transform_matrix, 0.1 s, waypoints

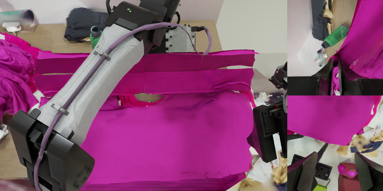R 183 -262 268, 63 22 -75, 33 -94 0, 70. L 460 0 263, 66 -4 -75, -75 0 -66, 9. Camera 1 -10 726, 52 -1 -85, -3 -100 -1
right matrix: 0.706 0.333 0.625 0.183 0.249 -0.943 0.221 -0.262 0.663 0.000 -0.748 0.268; gripper: 0.070
left matrix: -0.028 -0.753 0.657 0.460 -0.999 0.003 -0.039 0.000 0.027 -0.658 -0.753 0.263; gripper: 0.009

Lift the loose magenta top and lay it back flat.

right matrix: 0.708 0.328 0.625 0.184 0.246 -0.945 0.218 -0.262 0.662 0.000 -0.749 0.268
left matrix: -0.008 -0.680 0.733 0.474 -1.000 0.011 -0.001 0.007 -0.007 -0.733 -0.680 0.290; gripper: 0.000
